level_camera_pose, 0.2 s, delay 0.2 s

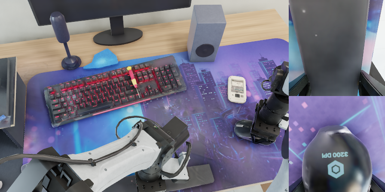R 343 732 374, -2 100 -2, -39 -3 -92, 63. L 9 725 217, -4 100 -3, 16 -3 -99, 57. Camera 751, 0 82 57, 100 0 0
R586683344498600498461497408063 L502681304496600497516497401057

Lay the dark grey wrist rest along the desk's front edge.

R586682343499600499460498409055 L504683306499600500519500402050
